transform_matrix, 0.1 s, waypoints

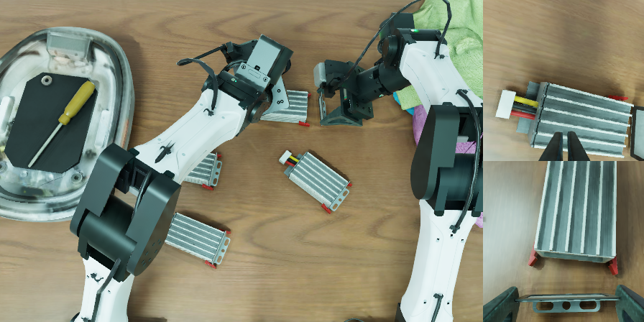R 454 -147 35, -2 66 -75, 100 1 -1, 64. L 454 -24 80, 49 -21 -85, 16 -93 32, 4. Camera 30 27 906, 33 -1 -94, 0 -100 1
right matrix: -0.004 1.000 -0.016 0.454 0.751 0.014 0.660 -0.147 0.660 -0.010 -0.751 0.035; gripper: 0.064
left matrix: 0.858 0.162 0.487 0.454 0.296 -0.932 -0.210 -0.024 0.420 0.325 -0.848 0.080; gripper: 0.004

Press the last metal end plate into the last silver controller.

right matrix: -0.001 1.000 -0.018 0.454 0.748 0.013 0.664 -0.146 0.664 -0.013 -0.748 0.036; gripper: 0.050
left matrix: 0.868 0.195 0.457 0.463 0.330 -0.914 -0.238 -0.025 0.371 0.357 -0.857 0.063
